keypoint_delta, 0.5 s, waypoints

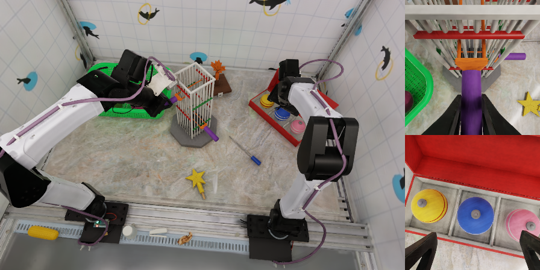R 343 693 571, 35 83 44, 78 0 -63, 79. L -98 576 469, 50 76 42, 64 1 -77, 17. Camera 829, 2 85 52, 100 -2 0

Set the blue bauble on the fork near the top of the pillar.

R499501499500501502506499496 L502488503491500512513500486
